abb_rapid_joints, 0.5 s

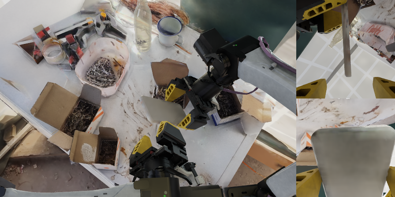R joints 24 94 72 -65 -48 103, 224 -75 175, -27 69 -67, -96 -26 11, 75. L joints -92 98 87 -76 -65 46, 144 -11 260, 91 -4 -42, -28 69 -67, 52. Camera -27 22 807, 42 -4 -90, -10 -100 0
T_ROB_R: MoveAbsJ [23.8,94.4,72.4,-64.9,-47.8,103.0], vmax, fine, tool0;
T_ROB_R: g_MoveTo 74.6;
T_ROB_L: MoveAbsJ [-91.6,98.2,86.7,-75.5,-65.4,45.8], vmax, fine, tool0;
T_ROB_L: g_MoveTo 52.3;

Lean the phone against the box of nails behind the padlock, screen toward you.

T_ROB_R: MoveAbsJ [23.8,94.5,72.5,-65.0,-47.8,103.0], vmax, fine, tool0;
T_ROB_R: g_MoveTo 34.2;
T_ROB_L: MoveAbsJ [-85.8,94.8,79.8,-58.9,-63.8,59.9], vmax, fine, tool0;
T_ROB_L: g_MoveTo 37.9;
